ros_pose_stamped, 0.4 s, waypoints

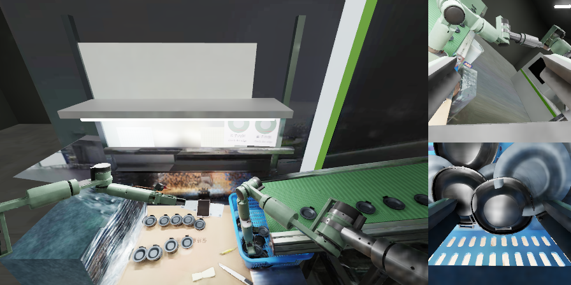R 624 -168 26, -2 -18 -98, -100 -6 3, 75. L 551 117 380, -24 -97 1, -68 18 71, 75. Base. Camera 95 0 843, 90 0 -44, 0 -100 0
right_pose: {position: {x: 0.6238, y: -0.1683, z: 0.0262}, orientation: {x: 0.726, y: -0.682, z: 0.055, w: 0.070}}
right_gripper: {position: 0.0754}
left_pose: {position: {x: 0.5513, y: 0.1166, z: 0.3803}, orientation: {x: 0.614, y: -0.345, z: 0.187, w: 0.685}}
left_gripper: {position: 0.0754}
base: {forward: 0.0000, left: 0.0000, turn_left: 0.000}

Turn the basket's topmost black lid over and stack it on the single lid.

right_pose: {position: {x: 0.6225, y: -0.1670, z: 0.0259}, orientation: {x: 0.727, y: -0.682, z: 0.052, w: 0.067}}
right_gripper: {position: 0.0643}
left_pose: {position: {x: 0.5514, y: 0.1167, z: 0.3804}, orientation: {x: 0.614, y: -0.345, z: 0.187, w: 0.685}}
base: {forward: -0.0001, left: 0.0000, turn_left: 0.000}
